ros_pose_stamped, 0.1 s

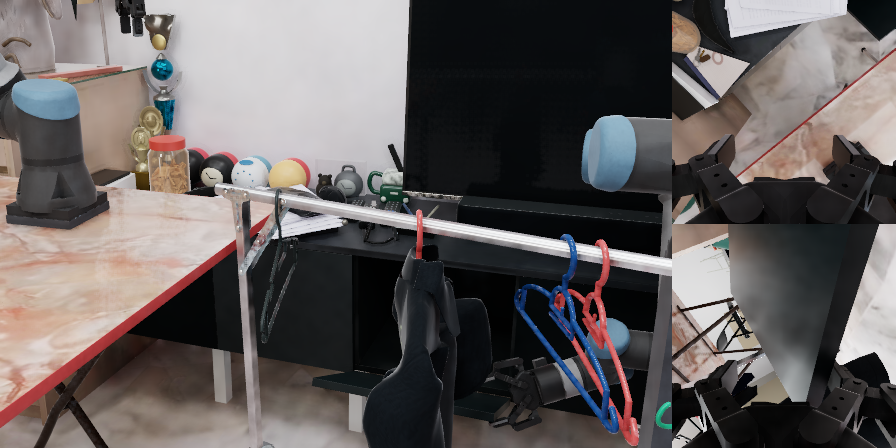R 173 -245 347, -36 90 -27, -30 -38 -87, 79. L 325 594 1061, 0 0 -100, -69 -72 0, 85. Camera -1286 -336 1213, 91 26 -32, 27 -96 0
right_pose: {position: {x: 0.1731, y: -0.2452, z: 0.3475}, orientation: {x: -0.795, y: 0.022, z: 0.239, w: 0.557}}
right_gripper: {position: 0.0794}
left_pose: {position: {x: 0.3254, y: 0.5938, z: 1.0612}, orientation: {x: 0.928, y: -0.373, z: 0.001, w: 0.000}}
left_gripper: {position: 0.0849}

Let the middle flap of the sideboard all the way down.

right_pose: {position: {x: 0.1714, y: -0.2446, z: 0.3329}, orientation: {x: -0.798, y: -0.011, z: 0.222, w: 0.560}}
right_gripper: {position: 0.0793}
